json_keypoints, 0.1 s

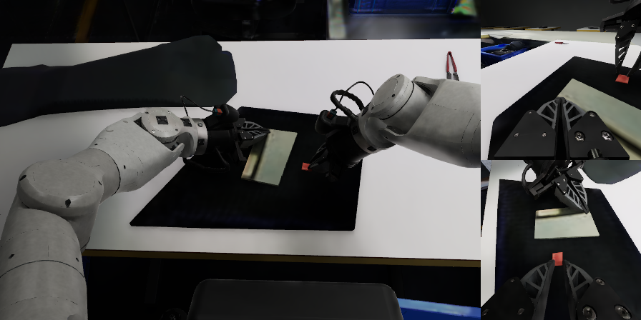R 482 -63 37, 7 55 -83, 95 -30 -12, 16. L 576 45 14, 35 -81 -47, -92 -40 -1, 0. Camera 5 8 868, 51 8 -86, 5 -100 -7
{"right": {"points": [472.8, -129.1, 137.3, 464.9, -57.8, 39.5, 498.5, -68.6, 35.4]}, "left": {"points": [533.6, 142.4, 70.6, 566.7, 41.3, 14.3, 585.1, 49.2, 14.4]}}

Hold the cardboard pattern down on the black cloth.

{"right": {"points": [472.9, -140.8, 141.2, 474.5, -70.3, 43.6, 493.4, -76.5, 41.6]}, "left": {"points": [531.3, 142.1, 67.7, 563.6, 41.2, 10.5, 582.0, 49.1, 10.5]}}
